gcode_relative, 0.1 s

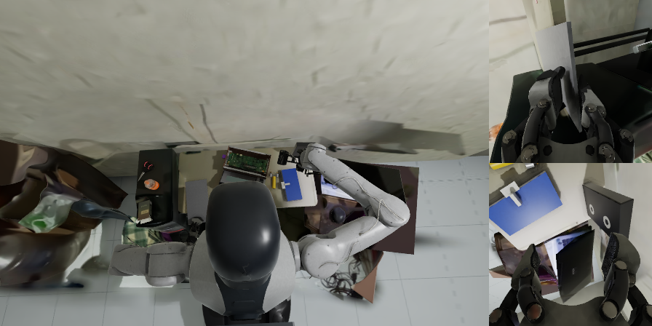R 420 -302 191, 26 1 -97, 93 -28 25, 84. L 173 258 -50, 89 -20 -41, -40 9 -91, 14. Camera 70 -22 1280, 31 0 -95, -5 -100 -2

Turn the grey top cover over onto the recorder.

T1 G91 G1 X0.0 Y0.0 Z0.0 A0.0 B0.0 C0.0 S85.1
T2 G91 G1 X0.9 Y-0.7 Z8.9 A-1.8 B-0.3 C0.5 S0.0
